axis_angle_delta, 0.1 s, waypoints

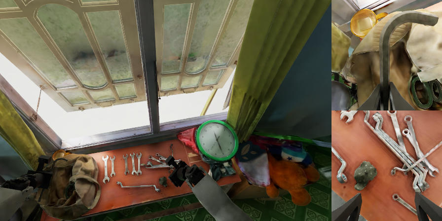R 479 18 118, 37 39 -84, 77 -64 3, 66. L 451 641 180, 55 13 -82, -11 -97 -22, 11. Base. Camera 159 61 1002, 65 0 -76, 0 -100 0

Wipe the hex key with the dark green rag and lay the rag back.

right position: 0.0 0.0 -0.1; rotation: -0.50 -0.46 0.73 0.4; gripper: 6.7
left position: 0.6 1.7 -1.5; rotation: 0.39 0.67 0.63 0.6; gripper: 0.0
base: 0.0 0.0 0.0
